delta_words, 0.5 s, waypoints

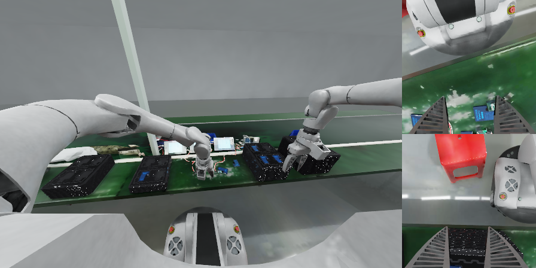R 511 486 466, 0 100 0, -99 0 -13, 66. L 27 604 529, 7 95 32, -98 0 20, 85. Base. Camera 654, 0 48 88, 100 0 0

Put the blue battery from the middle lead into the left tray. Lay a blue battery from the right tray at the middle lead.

R right 0 tipaway 0 close 1 L right 0 tipaway 0 open 1 B525499497
